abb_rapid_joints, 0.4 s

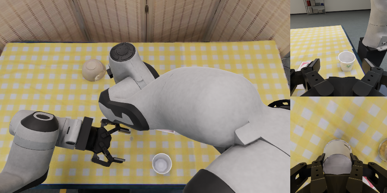R joints 26 21 6 -124 -6 145 -41, 488 50 89, 3 -1 -100, 53 -85 2, 46. L joints -11 -9 14 -164 -70 108 111, 276 55 177, -13 -91 -39, -99 14 -2, 85. Camera 161 -15 851, 40 1 -92, 2 -100 0
T_ROB_R: MoveAbsJ [25.7,21.0,6.3,-123.5,-5.5,145.4,-41.1], vmax, fine, tool0;
T_ROB_R: g_MoveTo 45.6;
T_ROB_L: MoveAbsJ [-11.2,-8.7,13.5,-164.4,-70.3,108.3,110.9], vmax, fine, tool0;
T_ROB_L: g_MoveTo 84.9;

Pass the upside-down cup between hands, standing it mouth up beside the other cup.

T_ROB_R: MoveAbsJ [24.6,20.0,7.6,-124.2,-4.0,143.9,-42.3], vmax, fine, tool0;
T_ROB_R: g_MoveTo 45.5;
T_ROB_L: g_MoveTo 85.0;
